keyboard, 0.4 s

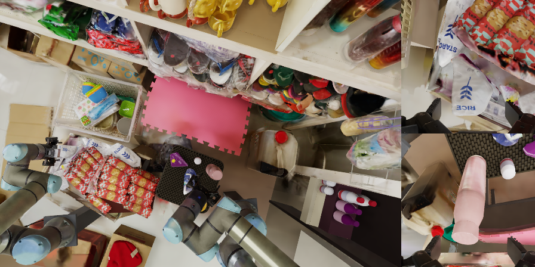R 82 1008 -141, 47 74 47, -78 10 61, 88. L -719 1240 -14, 0 100 0, -8 0 -100, 87. Camera 1202, 4 100 7, 100 -4 0

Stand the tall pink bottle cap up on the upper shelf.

R> a9 f48 s21 i10 e1 l3
